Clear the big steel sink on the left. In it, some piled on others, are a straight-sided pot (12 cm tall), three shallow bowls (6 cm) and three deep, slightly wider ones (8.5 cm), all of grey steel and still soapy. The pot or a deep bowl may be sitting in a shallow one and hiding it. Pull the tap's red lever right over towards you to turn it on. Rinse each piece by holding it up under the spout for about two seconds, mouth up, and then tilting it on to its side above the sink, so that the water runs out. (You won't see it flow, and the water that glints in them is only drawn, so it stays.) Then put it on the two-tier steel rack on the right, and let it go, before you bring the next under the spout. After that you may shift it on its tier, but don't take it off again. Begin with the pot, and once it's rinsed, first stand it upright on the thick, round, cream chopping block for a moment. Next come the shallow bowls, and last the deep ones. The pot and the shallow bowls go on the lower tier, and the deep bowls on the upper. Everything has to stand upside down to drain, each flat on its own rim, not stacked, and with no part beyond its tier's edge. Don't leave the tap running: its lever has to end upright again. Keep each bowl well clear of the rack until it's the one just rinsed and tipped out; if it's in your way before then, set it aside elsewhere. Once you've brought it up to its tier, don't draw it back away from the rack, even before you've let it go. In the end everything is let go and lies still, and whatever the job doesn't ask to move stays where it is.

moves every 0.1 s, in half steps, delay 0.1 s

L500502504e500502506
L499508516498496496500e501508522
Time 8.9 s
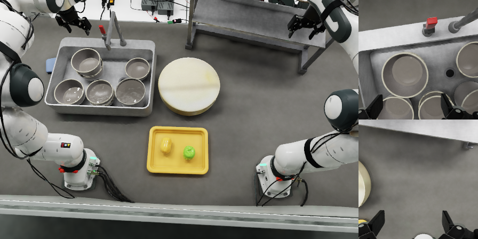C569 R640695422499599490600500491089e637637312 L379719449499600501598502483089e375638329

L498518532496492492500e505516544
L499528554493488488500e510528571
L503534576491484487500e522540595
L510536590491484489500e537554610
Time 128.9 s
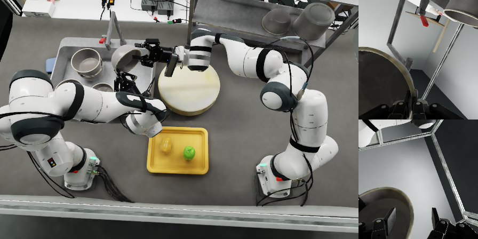C569 R453695407408464486530411533060e598668347 L430719399446481582419538455008e400640314

R485502509 L510504507
R487502509 L508504507
R487502509 L508504507
R486502507 L508504507
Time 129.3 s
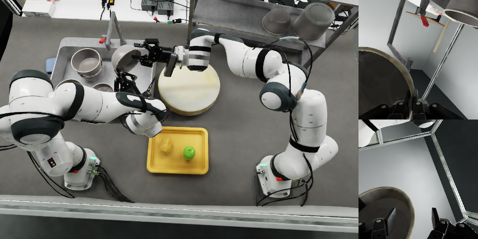C569 R452695407408464487530411534060e598668347 L430718399446480582419538455008e400640314

R488502507 L508504507
R490502505 L508504507
R492502504 L506504506
R492502504 L504504504
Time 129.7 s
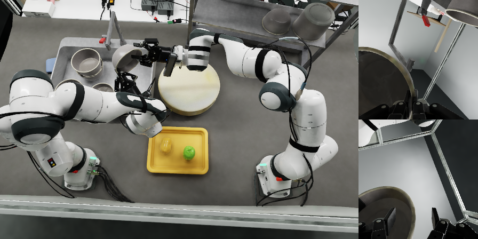C569 R452695407408464487530411534060e598668347 L431718399447480582418538456008e400640314

R492500504 L502504502
R492500504
R492500504
R492502504
R492502502
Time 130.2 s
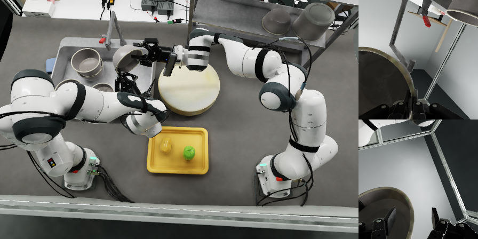C569 R451695407408464487530411534060e597669347 L431719399447479582418537457008e401640315

R494502502
R496502502
hold
hold
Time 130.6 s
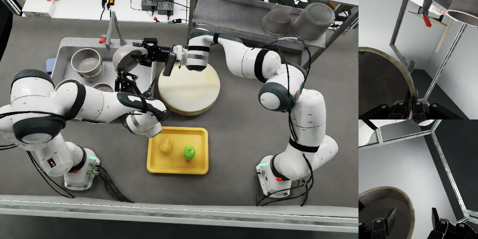C569 R451695408407464487530411534060e597669347 L431719400447479583418538457008e401640315

hold
hold
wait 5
R502502498502498498460
R502500498502498500460
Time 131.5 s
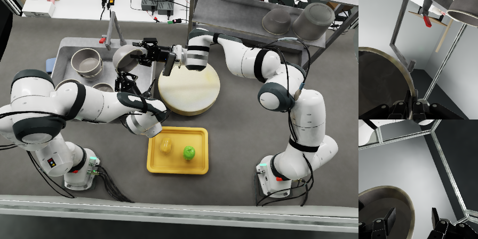C569 R450695408407465487529411535060e597669347 L431719400447479583418538457008e401640315

R500500498502498500460
R500500496500498500460
R500500496500498500473
R502496498500498500481
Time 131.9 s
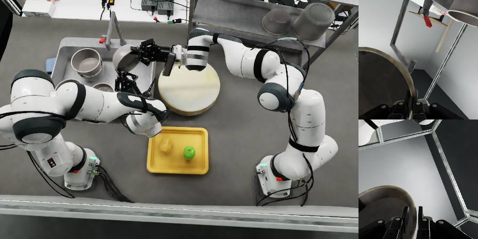C569 R450696408407465487529411534015e597669347 L431719400448479583418538458008e401640315

R504492498500500502488
R504492498500498502488
R504492498500498502488
R504492498
R504492498
R504492498
R504492498
R504492498
R504492498
R504492498
R504492498
R504492498
R504492498
R504492498
R504492498
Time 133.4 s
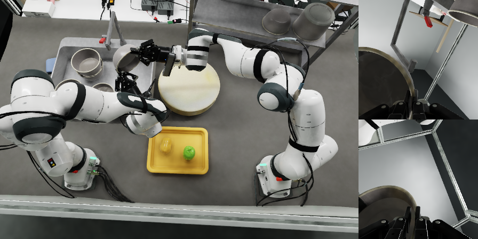C569 R450696408407465487529411534011e596670347 L432719400448479583418538458008e401640315

R502492500
R502494500
R502494500
R502494500
R502494500
R502492500 L498502500500498500539
R502492500 L498500500500498500539
R502492502 L498502500500498500539
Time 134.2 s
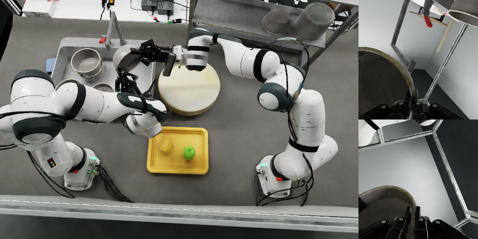C569 R450696408408465486529411535011e597670347 L431719399448479583418538458014e401640315

R500504502502504498490 L500498504500500500527
R498516500502504496490 L502498504502500500515
R496520498502504494490 L504498506
R496520496502504494490 L504496506
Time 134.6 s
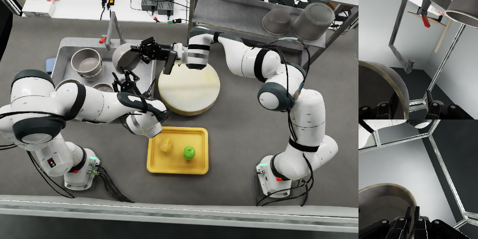C569 R451693408409462485530412536010e597670347 L431719399447480582418538457047e401640315

R496520496504504494490 L504496506
R496520496504504494490 L504496506
R496520496504504494490 L504496506
R496520496504504494490 L504496506
R496520496504504494490 L504496506
R496520496504504494490 L504496506
R496520496504504494490 L504496506
R496520498504504494490 L504496506
R496516496502504496490 L521502481
R498512496 L535508456
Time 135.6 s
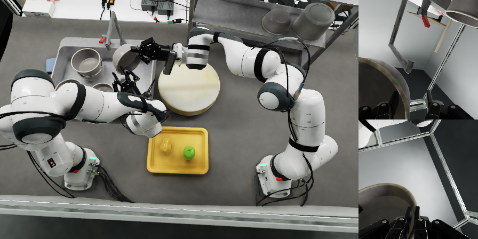C569 R451694408408464486529411536010e597670347 L431719399447480582418538457047e401640315

R500508496 L535510454
R500508526 L535514446
R501506554 L529516446
R510508566508506500490 L517518445
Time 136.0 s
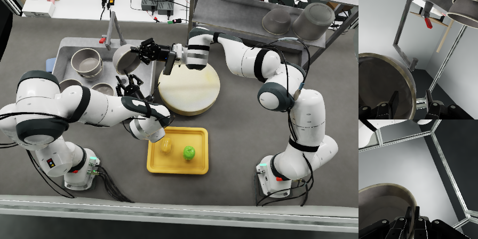C569 R451695409407465486528411536010e597670348 L436720394448479583417538458047e404641314

R516508571510508499490 L507518443500496496500
R540516558518516497490 L493524456499488484500
R559520542526524496490 L482530471498482474500
R578524529534532494490 L477534487500476466500
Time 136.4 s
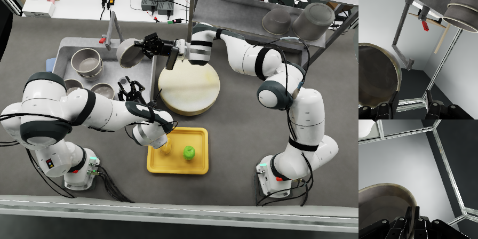C569 R455696418407466489529409529010e598671349 L437723387446481582420541457047e407642314

R593524518536536492490 L476538497498472462500
R583514509528530494490 L480536503498476468500
R589508507528532494490 L478540505496476466500
R595508508530536494490 L476544505496476462500
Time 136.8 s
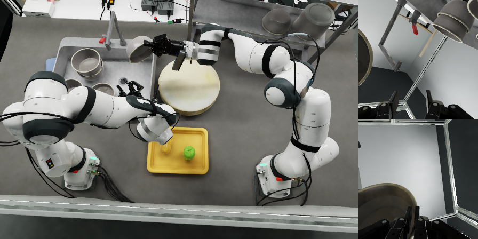C569 R465700422405470495529405509010e604666348 L434727386435490576432553449047e407643315

R581508507524532495490 L480538501496480468500
R589510509526534494490 L478538501496478466500
R595510512530536494490 L476538499496476464500
R583506513526532496490 L480534499496480468500
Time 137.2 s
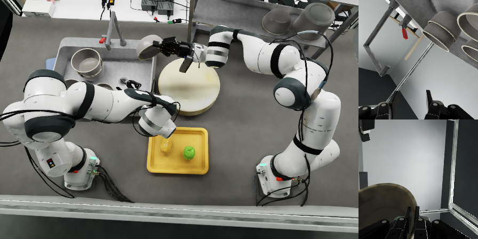C569 R475702423404473504526404492010e609659344 L431732387428501569446562443047e407643317

R591506514528532496490 L478532501496478464500
R599504516530534498490 L476534499498476462500
R587500513526530500490 L478526497498480466500
R595500512528534500490 L478524499498478464500
